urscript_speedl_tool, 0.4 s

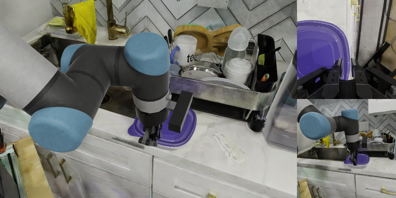R 17 491 414, 7 98 16, -37 18 -91, 17. Camera 559, 0 66 76, 100 0 0

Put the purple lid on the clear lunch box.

speedl(in_tool([0.001, -0.001, -0.002, 0.00, 0.00, 0.00]), a=5)
rq_move(165)
